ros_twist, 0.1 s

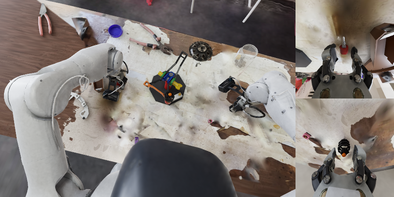R 482 -331 54, 1 -1 -100, 79 -62 1, 53. L 486 253 23, 0 -1 -100, 4 100 -1, 43. Camera 159 27 868, 31 7 -95, 22 -98 0

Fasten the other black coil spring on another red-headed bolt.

right_twist: {linear: {x: 0.002, y: 0.002, z: -0.029}, angular: {x: 0.00, y: 0.00, z: 0.00}}
right_gripper: {position: 0.055}
left_twist: {linear: {x: 0.000, y: 0.000, z: -0.022}, angular: {x: 0.00, y: 0.00, z: 0.00}}
left_gripper: {position: 0.043}
